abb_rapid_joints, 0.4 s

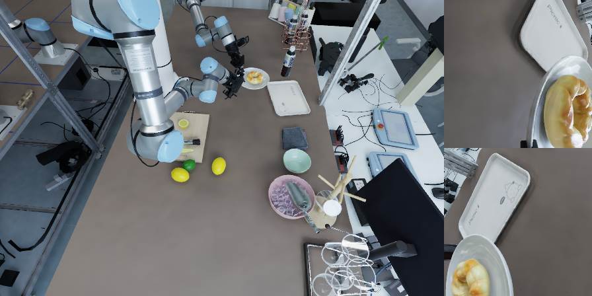R joints 25 -71 104 -49 82 114, 462 -110 148, 51 41 -76, -45 -62 -64, 88. L joints -25 -114 -95 -144 -85 -119, 470 88 122, 49 -50 -71, 49 -51 71, 6. Camera 428 -1129 1017, -3 57 -82, 100 8 1
T_ROB_R: MoveAbsJ [24.9,-70.9,104.4,-49.2,82.1,113.7], vmax, fine, tool0;
T_ROB_R: g_MoveTo 87.6;
T_ROB_L: MoveAbsJ [-25.4,-114.0,-94.9,-144.0,-84.7,-119.4], vmax, fine, tool0;
T_ROB_L: g_MoveTo 6.1;

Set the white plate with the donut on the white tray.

T_ROB_R: MoveAbsJ [20.2,-69.2,105.0,-46.1,78.4,122.2], vmax, fine, tool0;
T_ROB_L: g_MoveTo 0.0;
